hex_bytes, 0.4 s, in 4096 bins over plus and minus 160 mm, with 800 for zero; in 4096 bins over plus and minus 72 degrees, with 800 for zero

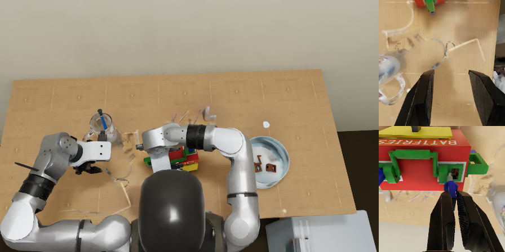R -78 888 294, -2 99 16, -98 2 -22, 6. L -238 852 244, 34 94 2, 5 0 -100, 35. Camera 1046, 1 92 39, 100 -1 0

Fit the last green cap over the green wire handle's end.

7FF7FB7F58007FD7FFFFF8018048078008008008EA
